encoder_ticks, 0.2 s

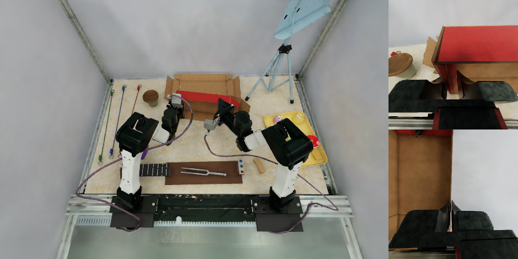R joints 28 106 39 66 -9 -92, 440 -79 170, 79 61 -3, 3 1 100, 3. L joints -26 123 51 65 -16 -1, 497 121 75, 98 -16 -11, -17 -99 0, 21. Camera -162 0 960, 50 4 -87, 1 -100 -4
2372,3252,2491,2796,1943,1006,3,1754,3444,2630,2791,1865,2032,21

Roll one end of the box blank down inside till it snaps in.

2362,3260,2493,2792,1946,1010,0,1756,3444,2625,2796,1866,2031,9
